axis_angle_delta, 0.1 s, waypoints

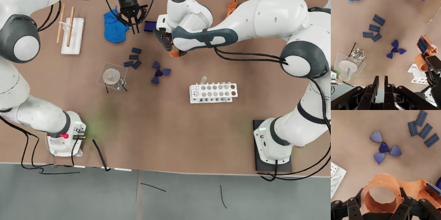R 391 -24 149, -2 -1 -100, 80 60 -2, 77. L 406 164 281, -48 -16 -86, 31 -95 1, 15. Camera -185 8 1154, 25 1 -97, 3 -100 -1

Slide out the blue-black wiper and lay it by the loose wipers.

right position: 0.0 0.0 0.0; rotation: 0.12 0.71 -0.70 0.1; gripper: 3.8
left position: 2.7 -2.3 -0.3; rotation: 0.10 0.85 -0.52 1.8; gripper: 1.5
